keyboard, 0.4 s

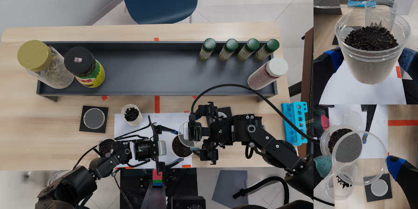R 101 659 47, -50 87 2, 0 -2 100, 78. L 73 737 12, 97 21 9, 9 1 -100, 77. Camera 848, -1 98 20, 100 1 0

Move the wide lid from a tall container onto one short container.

R> d7 f5 s9 q2 x14 L> d1 f5 w3 e2 x15
